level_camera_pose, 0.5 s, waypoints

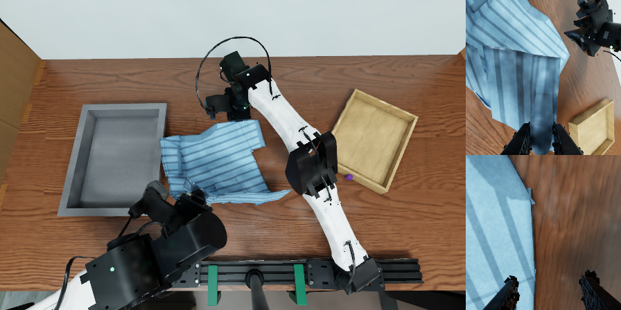R -25 738 421, -27 95 17, -15 -21 96, 36. L -91 546 108, 12 70 71, 49 -66 57, 12. Camera 799, -3 94 35, 100 3 0
R494685355473595517485479596036 L477636277512570571549434557012

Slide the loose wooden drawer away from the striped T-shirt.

R492686354472595515484480597036 L477636277512570571549434557000
